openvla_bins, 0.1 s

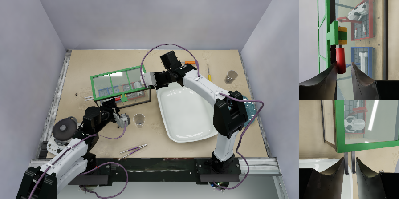R 19 -82 977, -68 18 71, -23 -97 3, 20. L -172 13 946, 53 -56 64, 12 80 59, 25. Camera 976, 0 -47 -88

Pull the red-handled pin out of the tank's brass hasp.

128 128 128 128 128 128 0 128 128 128 129 128 128 54
